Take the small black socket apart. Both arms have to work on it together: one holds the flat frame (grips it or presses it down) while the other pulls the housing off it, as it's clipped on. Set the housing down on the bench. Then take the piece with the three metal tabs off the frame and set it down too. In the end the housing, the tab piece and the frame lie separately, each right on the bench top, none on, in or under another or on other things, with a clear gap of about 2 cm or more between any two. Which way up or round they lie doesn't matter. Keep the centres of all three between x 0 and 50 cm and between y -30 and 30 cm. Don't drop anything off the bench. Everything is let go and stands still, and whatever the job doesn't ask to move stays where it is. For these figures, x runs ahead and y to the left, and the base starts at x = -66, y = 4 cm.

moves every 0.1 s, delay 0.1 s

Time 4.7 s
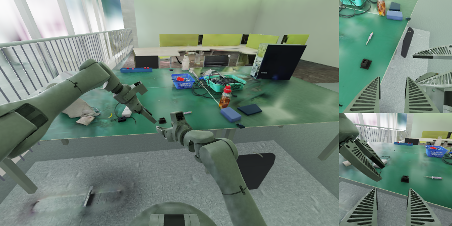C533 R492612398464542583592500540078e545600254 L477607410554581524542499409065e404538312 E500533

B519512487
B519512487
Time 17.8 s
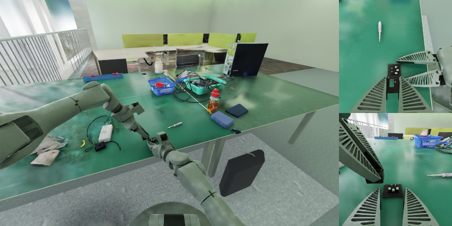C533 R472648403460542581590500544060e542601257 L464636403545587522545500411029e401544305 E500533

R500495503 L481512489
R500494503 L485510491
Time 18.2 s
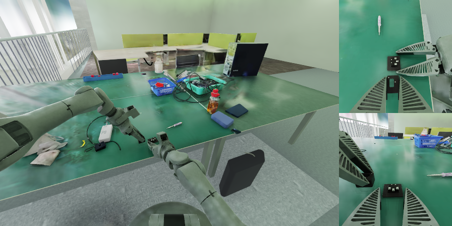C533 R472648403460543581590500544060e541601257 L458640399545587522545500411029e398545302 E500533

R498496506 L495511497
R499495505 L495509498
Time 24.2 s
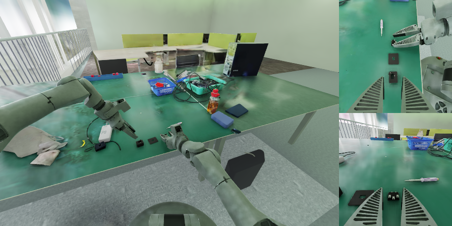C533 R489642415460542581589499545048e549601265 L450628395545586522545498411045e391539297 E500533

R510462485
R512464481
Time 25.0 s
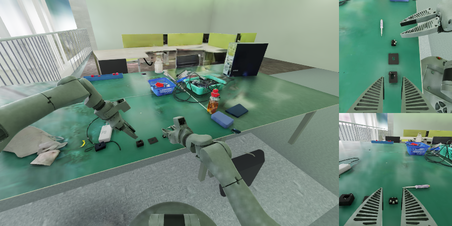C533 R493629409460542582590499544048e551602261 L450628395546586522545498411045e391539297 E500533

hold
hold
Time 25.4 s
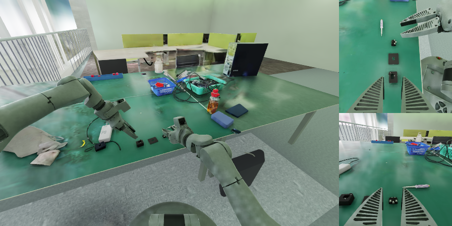C533 R493629409460542582590499544048e551602261 L450628395546586522545498411045e391539297 E500533

hold
hold
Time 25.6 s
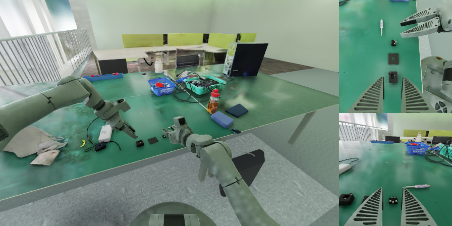C533 R493629409460542582590499544048e551602261 L450628395546586522545498411045e391539297 E500533

hold
hold
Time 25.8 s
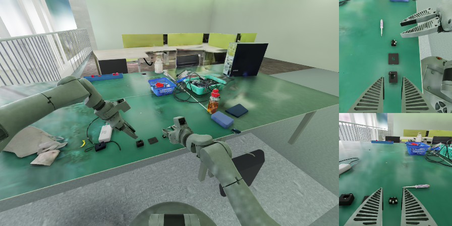C533 R493629409460542582590499544048e551602261 L450628395546586522545498411045e391539297 E500533

hold
hold
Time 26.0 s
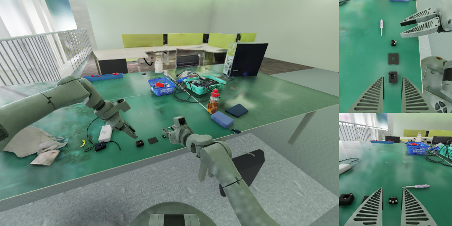C533 R493629409460542582590499544048e551602261 L450628395546586522545498411045e391539297 E500533

hold
hold
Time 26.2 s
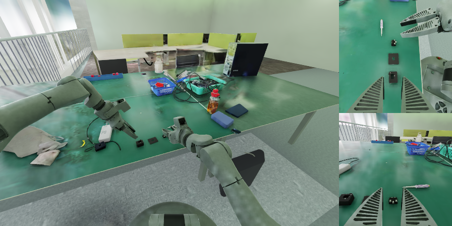C533 R493629409460542582590499544048e551602261 L450628395546586522545498411045e391539297 E500533

done
